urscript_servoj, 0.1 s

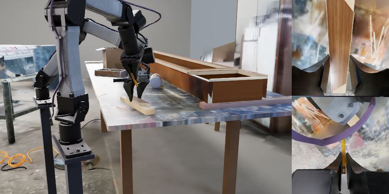R joints 31 88 77 -50 -4 -11, 298 -125 168, 37 31 -87, 68 -73 3, 7. L joints -35 130 106 -55 18 54, 369 23 38, -2 -36 -93, -100 2 1, 37. Camera -151 -1103 331, 44 87 -23, 89 -46 -1
servoj([0.5389, 1.5381, 1.3474, -0.8755, -0.0759, -0.2003]) # right
rq_move(233) # right
servoj([-0.6149, 2.2710, 1.8582, -0.9572, 0.3077, 0.9434]) # left
rq_move(147) # left

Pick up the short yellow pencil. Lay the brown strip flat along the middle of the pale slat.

rq_move(255) # right
servoj([-0.6171, 2.2771, 1.8619, -0.9632, 0.2998, 0.9393]) # left
rq_move(255) # left
